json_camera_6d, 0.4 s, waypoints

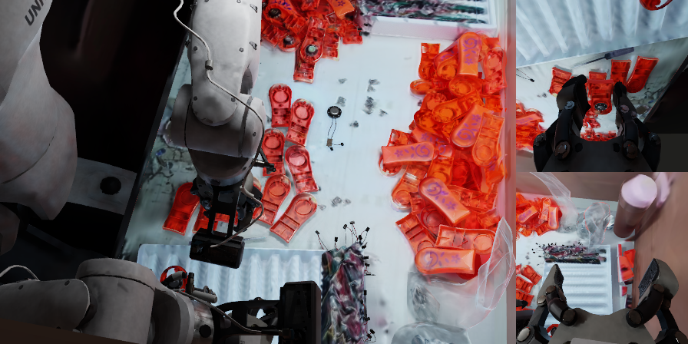R 56 220 727, 82 32 48, -5 87 -49, 120. L -47 62 980, 0 51 86, -98 -18 10, 37. Camera 953, 0 -50 -87
{"right": {"position": [0.056, 0.220, 0.727], "rotation": [0.577, -0.378, -0.724, -0.049, 0.869, -0.493], "gripper": 0.120}, "left": {"position": [-0.047, 0.062, 0.980], "rotation": [-0.202, 0.844, -0.496, -0.979, -0.175, 0.102], "gripper": 0.037}}

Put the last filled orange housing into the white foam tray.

{"right": {"position": [0.056, 0.220, 0.727], "rotation": [0.577, -0.378, -0.724, -0.049, 0.869, -0.493], "gripper": 0.120}, "left": {"position": [-0.062, 0.157, 0.925], "rotation": [-0.054, 0.853, -0.520, -0.999, -0.048, 0.025], "gripper": 0.030}}
